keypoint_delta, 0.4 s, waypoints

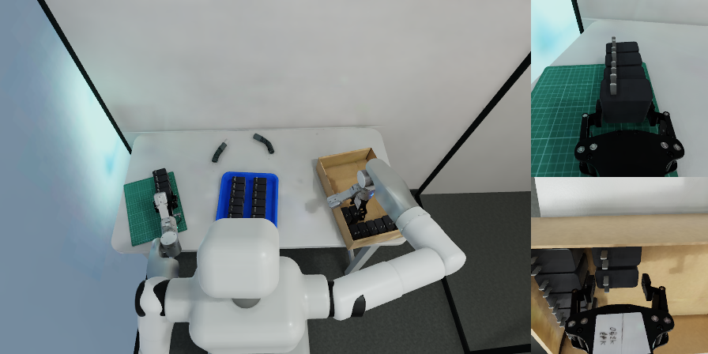R 362 1147 565, 2 100 1, -23 0 97, 63. L -418 1182 638, -32 27 91, 95 4 32, 56. Camera 1218, 0 85 53, 100 0 0

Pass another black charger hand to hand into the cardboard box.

R503444492452505526476487520 L510469487497476502522461519
